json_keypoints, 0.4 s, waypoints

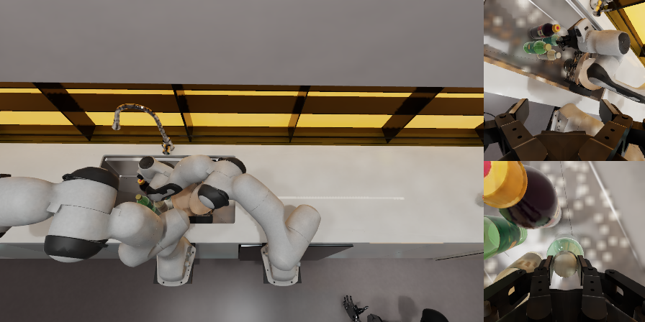R 360 408 -82, 5 9 -99, 88 -48 0, 30. L 119 637 346, 27 -56 -78, 35 -70 62, 85. Camera -176 -41 1195, 49 -2 -87, 0 -100 2
{"right": {"points": [353.8, 396.2, 37.1, 337.9, 419.5, -82.1, 381.5, 395.6, -82.2]}, "left": {"points": [86.6, 704.3, 439.9, 137.0, 600.3, 378.2, 100.7, 674.3, 313.2]}}

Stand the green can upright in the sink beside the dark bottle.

{"right": {"points": [353.2, 395.5, 37.2, 327.6, 424.1, -82.0, 390.4, 389.7, -82.2]}, "left": {"points": [86.7, 704.0, 439.9, 136.9, 600.1, 378.0, 100.7, 674.2, 313.1]}}
